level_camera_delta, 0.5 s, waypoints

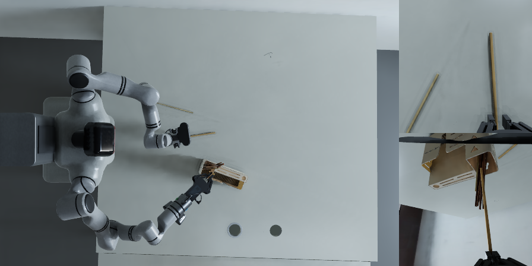R 107 1640 -145, 69 38 62, -67 2 74, 5. L -24 1971 4, 26 96 4, 15 0 -99, 17. Camera 1999, 4 100 1, 100 -4 0

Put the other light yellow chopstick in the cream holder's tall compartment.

R496587497500500499495 L498515498499500500494
